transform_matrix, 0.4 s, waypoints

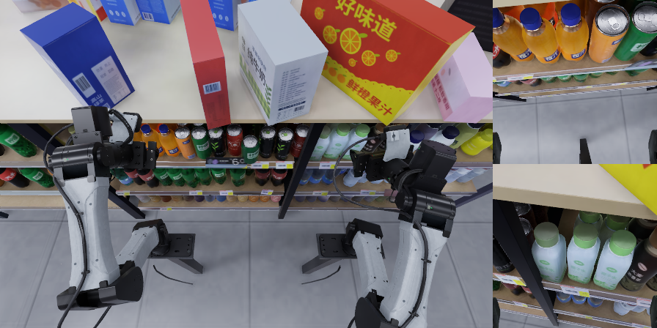R 196 -302 281, 85 14 -51, 18 -98 2, 96. L 195 323 278, 57 -2 -82, -7 -100 -3, 95. Camera -162 27 869, 47 1 -88, 0 -100 0
right matrix: 0.499 0.177 0.848 0.196 0.111 -0.984 0.140 -0.302 0.859 0.025 -0.511 0.281; gripper: 0.096
left matrix: 0.817 -0.073 0.573 0.195 -0.076 -0.997 -0.019 0.323 0.572 -0.028 -0.820 0.278; gripper: 0.095

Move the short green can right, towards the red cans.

right matrix: 0.385 0.153 0.910 0.210 0.053 -0.988 0.144 -0.191 0.921 -0.007 -0.389 0.202; gripper: 0.087
left matrix: 0.420 -0.129 0.899 0.199 -0.061 -0.992 -0.114 0.206 0.906 -0.007 -0.424 0.202; gripper: 0.081
